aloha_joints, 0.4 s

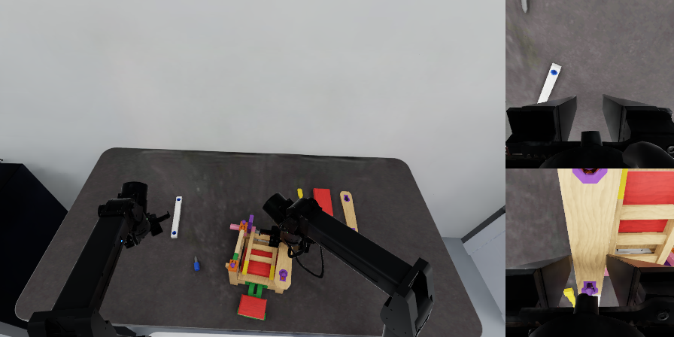R joints 43 107 96 -70 8 52, 298 -59 133, 17 0 -99, 15 99 3, 38. L joints 7 83 71 -62 -7 -26, 304 365 145, 24 16 -96, -55 83 1, 28. Camera -55 41 886, 66 1 -75, 4 -100 2
[0.130, 1.450, 1.242, -1.087, -0.127, -0.446, 0.32, 0.754, 1.869, 1.673, -1.225, 0.140, 0.912, 0.44]

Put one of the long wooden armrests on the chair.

[0.130, 1.450, 1.242, -1.087, -0.127, -0.446, 0.33, 0.718, 1.900, 1.704, -1.222, 0.120, 0.867, 0.00]
